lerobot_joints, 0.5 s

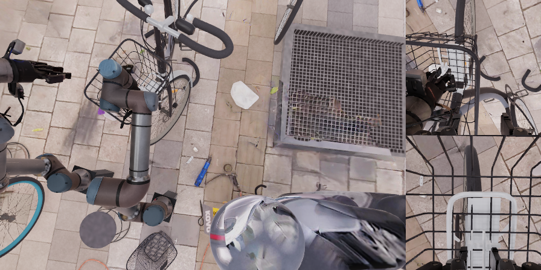R joints 102 -66 50 -77 -92 29, 626 -40 804, 6 -3 -100, 29 96 -1, 29. L joints 64 -88 50 -86 -94 -13, 550 157 1071, 47 -31 -83, 29 94 -19, 48. Camera 389 -476 1812, 12 4 -99, 31 -95 0
{"right_j1.pos": 101.9, "right_j2.pos": -65.7, "right_j3.pos": 50.0, "right_j4.pos": -77.3, "right_j5.pos": -91.7, "right_j6.pos": 29.3, "right_grip.pos": 33, "left_j1.pos": 63.8, "left_j2.pos": -88.1, "left_j3.pos": 50.4, "left_j4.pos": -86.0, "left_j5.pos": -94.3, "left_j6.pos": -13.0, "left_grip.pos": 54}

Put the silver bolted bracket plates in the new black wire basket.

{"right_j1.pos": 101.2, "right_j2.pos": -64.1, "right_j3.pos": 53.0, "right_j4.pos": -78.3, "right_j5.pos": -89.5, "right_j6.pos": 29.3, "right_grip.pos": 0, "left_j1.pos": 63.8, "left_j2.pos": -88.1, "left_j3.pos": 50.4, "left_j4.pos": -86.0, "left_j5.pos": -94.3, "left_j6.pos": -13.0, "left_grip.pos": 55}
